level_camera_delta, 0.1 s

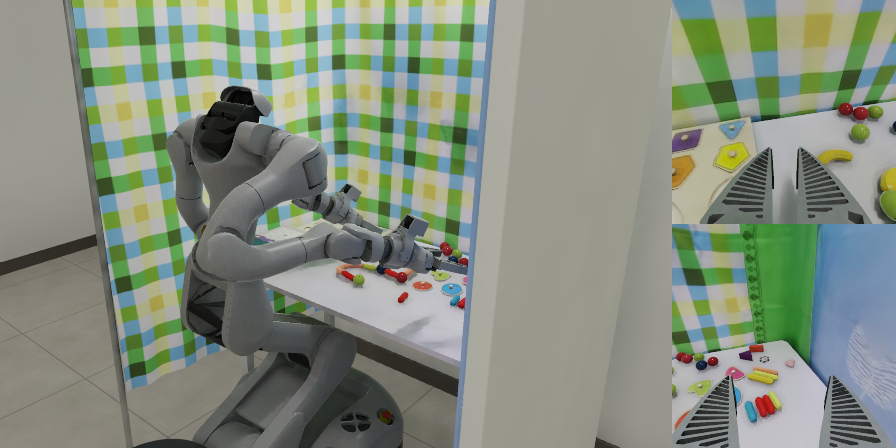R 310 649 1486, 81 35 47, 50 2 -87, 119. L 135 751 1998, 68 54 50, 60 0 -80, 32. Camera 825, 0 34 94, 100 0 0

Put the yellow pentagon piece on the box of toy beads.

R500500500 L479508552499489501502
